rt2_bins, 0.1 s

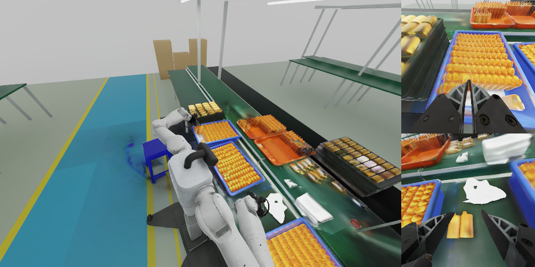R 373 -198 106, 70 5 -71, -11 -98 -17, 65. L 361 649 161, 70 -9 -71, -12 -99 0, 5. Camera -131 -337 1024, 34 67 -67, 89 -45 0

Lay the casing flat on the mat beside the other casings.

0 130 129 132 127 121 128 49 128 128 132 128 128 128 255
